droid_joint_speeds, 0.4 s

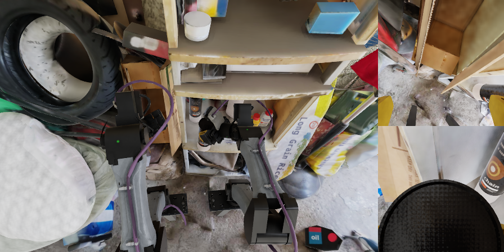R joints -5 57 41 -36 -44 -40, 255 -56 678, 49 66 -57, 79 -61 -2, 63. L joints 3 55 83 -80 0 -20, 202 160 816, 61 3 -79, 32 -93 21, 84. Camera -127 35 1349, 51 -3 -86, -8 -100 -2

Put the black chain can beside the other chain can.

[0.03, 0.44, 0.18, 0.40, 0.20, 0.20, 0.77, 0.00, 0.00, 0.00, 0.00, 0.00, 0.00, 0.09]
